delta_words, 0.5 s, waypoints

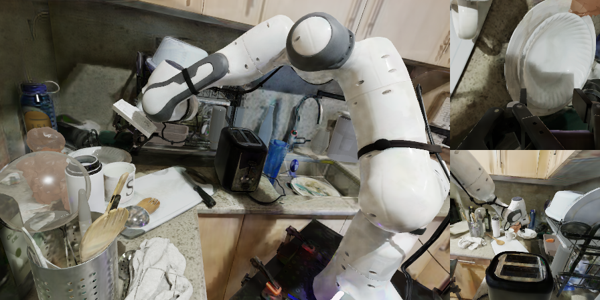R -309 360 750, -50 86 9, -85 -51 12, 57. Camera 487, 7 40 91, 99 -17 0

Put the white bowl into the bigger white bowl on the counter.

R right 17 up 37 near 9 tipnear 1 ccw 1 open 30
